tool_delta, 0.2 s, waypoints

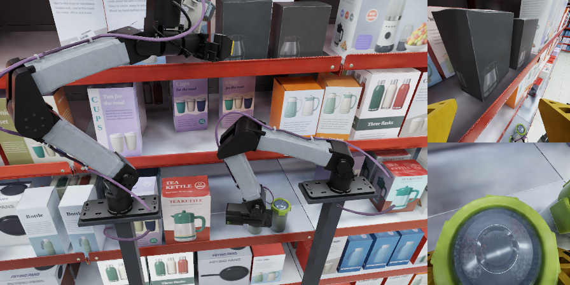R 168 873 846, 14 67 73, 99 -2 -17, 61. L 5 221 834, 68 16 71, 72 0 -69, 92. Camera 607, 0 54 84, 100 -1 0

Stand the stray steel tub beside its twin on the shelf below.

R500500500500500500521 L500500500500500500501
